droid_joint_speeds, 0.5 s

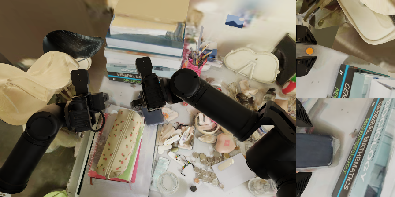R joints -66 -13 72 -73 -123 50 -67, 500 49 22, 27 11 -96, 36 -93 -1, 92. L joints -15 38 -14 -116 100 50 80, 501 252 45, 56 14 -82, 25 -97 0, 25. Camera 156 18 744, 45 5 -89, 10 -99 0

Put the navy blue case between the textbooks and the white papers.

[0.01, 0.00, 0.01, -0.01, 0.03, -0.01, 0.02, 0.35, 1.05, 0.45, 0.61, -0.83, -0.60, -0.28, -0.82, 0.76]
